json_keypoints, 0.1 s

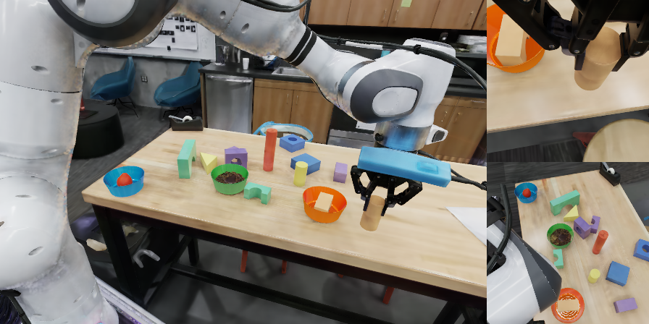R 427 -485 121, 1 0 -100, 0 -100 0, 32. Camera -124 -427 505, 77 39 -50, 45 -89 2
{"arm": {"points": [425.6, -484.9, 240.9, 426.7, -458.8, 120.9, 426.9, -511.1, 121.0]}}

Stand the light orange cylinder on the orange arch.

{"arm": {"points": [424.5, -482.4, 242.1, 424.8, -472.6, 122.1, 424.7, -492.8, 122.1]}}
